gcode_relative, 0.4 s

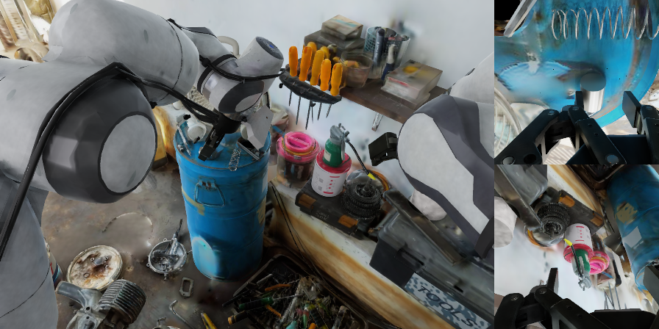R 351 -300 739, 49 3 -87, -2 100 2, 88. L 588 75 569, 15 42 -89, -96 28 -3, 45. Camera -110 5 1150, 74 -4 -67, -3 -100 2

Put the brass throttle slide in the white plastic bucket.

T2 G91 G1 X-0.4 Y0.3 Z-7.0 A0.0 B0.0 C0.0 S45.0
